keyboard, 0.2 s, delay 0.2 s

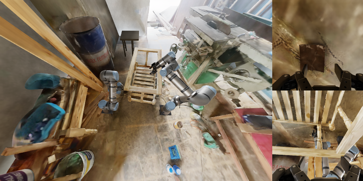R 168 733 686, -61 79 1, -3 -1 -100, 87. L -240 1365 762, 18 97 16, -66 0 75, 70. Camera 1390, -1 87 49, 100 1 0

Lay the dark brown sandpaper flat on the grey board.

L> a2 r1 s5 z17
